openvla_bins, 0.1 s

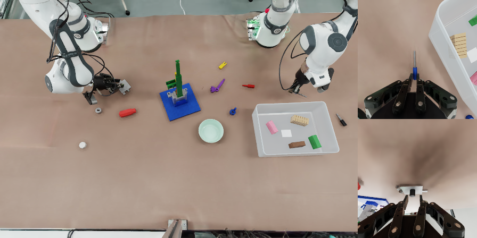R -316 -194 1134, 61 -14 78, -62 -71 35, 34. L 570 -149 1075, 4 35 94, -47 83 -30, 12. Camera 1022, -4 -35 -94

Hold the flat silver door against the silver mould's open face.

128 128 128 128 128 128 102 128 128 128 128 128 128 0
